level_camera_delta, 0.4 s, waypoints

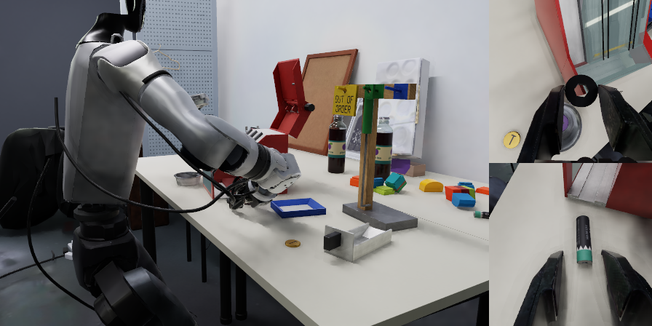R -11 249 815, -48 57 67, 82 1 57, 37. L -114 137 1023, 66 71 -26, -15 -21 -97, 30. Camera 259, 0 19 98, 100 1 0

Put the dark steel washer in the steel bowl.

R500500500500500500499 L429552520524493525495
